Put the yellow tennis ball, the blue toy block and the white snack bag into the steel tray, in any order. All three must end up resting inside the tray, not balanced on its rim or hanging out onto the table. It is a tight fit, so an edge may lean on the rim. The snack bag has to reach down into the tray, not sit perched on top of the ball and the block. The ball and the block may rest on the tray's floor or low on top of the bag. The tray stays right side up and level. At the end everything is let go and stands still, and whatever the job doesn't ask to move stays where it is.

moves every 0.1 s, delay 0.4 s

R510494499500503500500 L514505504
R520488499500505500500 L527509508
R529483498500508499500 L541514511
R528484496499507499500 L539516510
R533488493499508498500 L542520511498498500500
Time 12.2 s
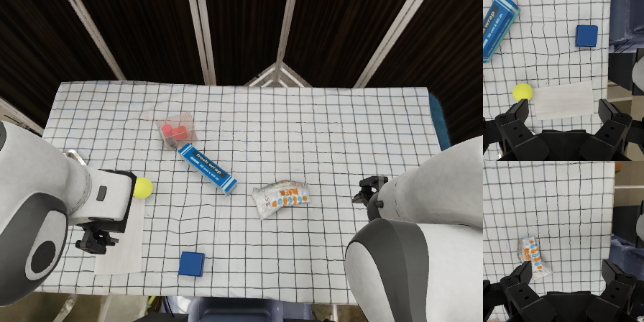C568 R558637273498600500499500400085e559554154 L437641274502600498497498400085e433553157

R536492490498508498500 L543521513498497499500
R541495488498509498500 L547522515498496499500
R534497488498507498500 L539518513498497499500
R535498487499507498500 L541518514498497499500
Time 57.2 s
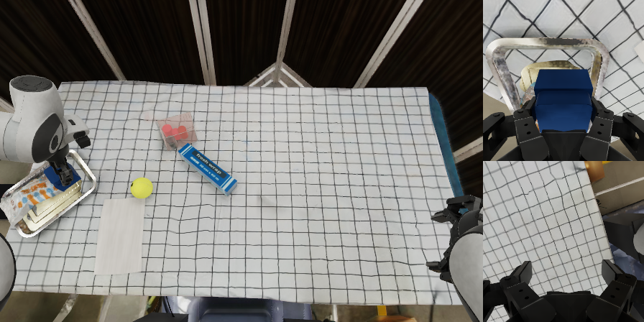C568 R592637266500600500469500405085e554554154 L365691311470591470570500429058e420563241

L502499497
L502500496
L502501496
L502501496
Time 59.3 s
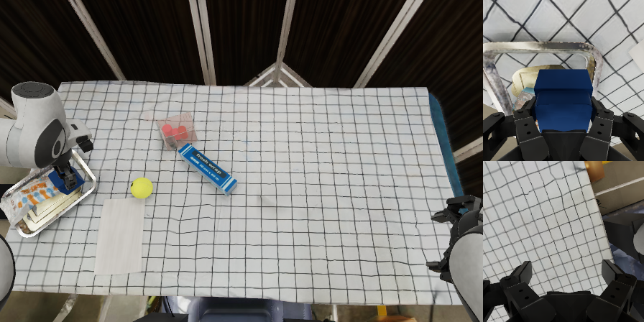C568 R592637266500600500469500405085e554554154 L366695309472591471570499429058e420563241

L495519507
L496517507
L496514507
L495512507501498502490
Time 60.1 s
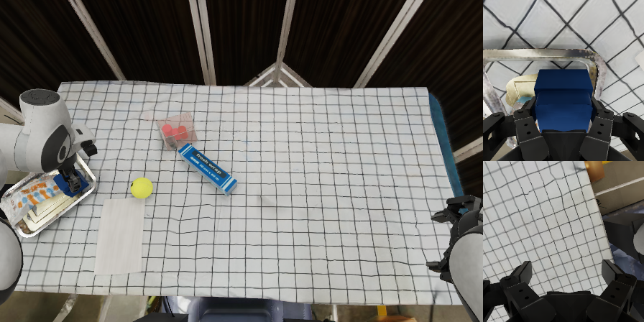C568 R592637266500600500469500405085e554554154 L367700309472592471569498428058e419565244

L495507506
L495503506
L496500505
L497498503
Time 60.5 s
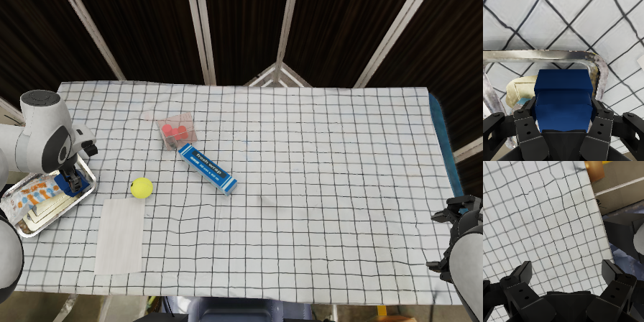C568 R592637266500600500469500405085e554554154 L367701309472592471570499429058e419566244

L498497500
L499497498
L500498497
L500498497
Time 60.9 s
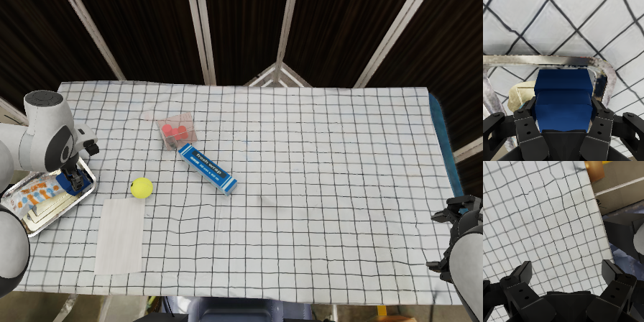C568 R592637266500600500469500405085e554554154 L366703311472592471571500430058e418567246

L501498497
L501498497
L501498497
L501498497
L502498497
L502498498
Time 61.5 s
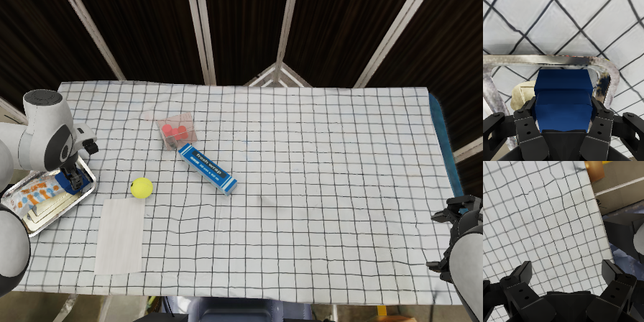C568 R592637266500600500469500405085e554554154 L365703311471592472571500429058e418567246

L502498498
L502498499500500500527
L502498499500500500527
L502498499500500500527
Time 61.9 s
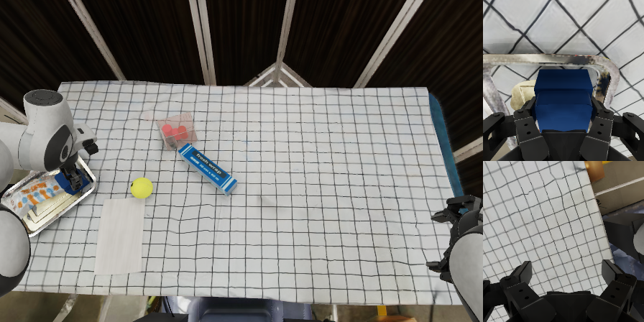C568 R592637266500600500469500405085e554554154 L365703311471591471571500429058e418567246

L501498499500500500522
L501498499500500500509
L500499499
hold
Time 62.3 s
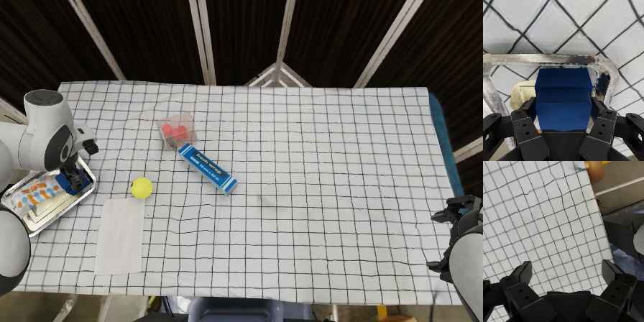C568 R592637266500600500469500405085e554554154 L365703311471591471571500429070e418567246

hold
hold
hold
hold
